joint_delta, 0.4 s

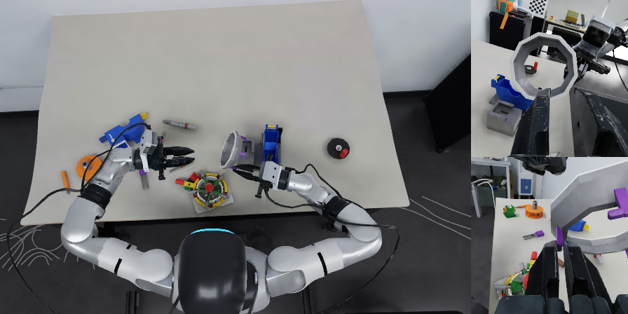R joints -53 -83 76 -21 68 -27 27, 259 -41 204, 28 95 -11, 95 -26 14, 5. L joints -75 82 -81 1 -100 3 -64, 283 77 250, 9 -99 -7, -96 -10 25, 19. Camera -10 -36 1051, 34 0 -94, -1 -100 -1

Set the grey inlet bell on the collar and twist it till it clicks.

R541767489687406359429495 L499485502481494499539501
